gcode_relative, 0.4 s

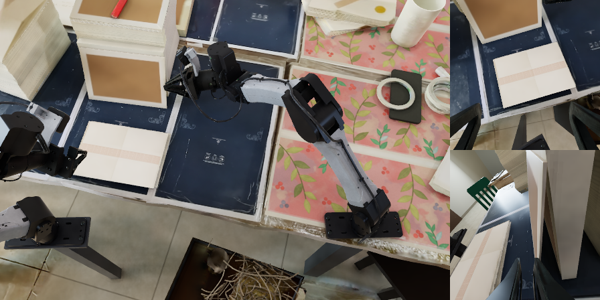R 396 102 90, 3 97 -25, 87 -15 -46, 16. L 141 315 225, 57 -29 -77, -45 -89 0, 95. Camera -256 -29 1026, 43 -2 -90, -3 -100 1

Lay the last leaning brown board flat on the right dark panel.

T1 G91 G1 X0.3 Y0.2 Z1.2 A0.2 B0.2 C0.2 S5.0
T2 G91 G1 X0.0 Y0.0 Z0.0 A0.0 B0.0 C0.0 S96.4
